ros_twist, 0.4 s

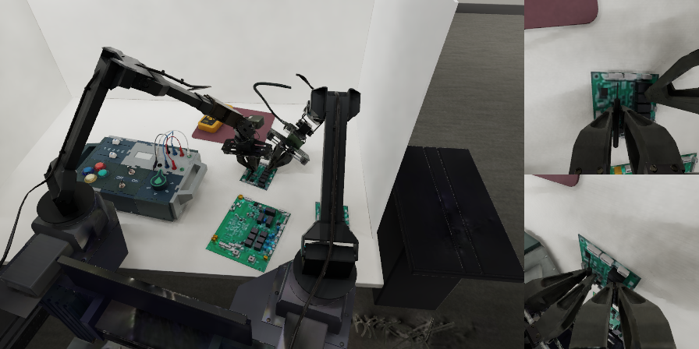R 400 -76 24, -44 51 -74, 3 -82 -58, 0. L 379 -25 25, 15 -17 -97, -10 -98 16, 7. Camera -368 -282 819, 66 20 -72, 29 -96 0

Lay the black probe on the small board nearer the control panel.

right_twist: {linear: {x: 0.000, y: 0.000, z: 0.000}, angular: {x: 0.00, y: 0.00, z: 0.00}}
right_gripper: {position: 0.000}
left_twist: {linear: {x: 0.002, y: 0.000, z: -0.023}, angular: {x: 0.00, y: 0.00, z: 0.00}}
left_gripper: {position: 0.000}
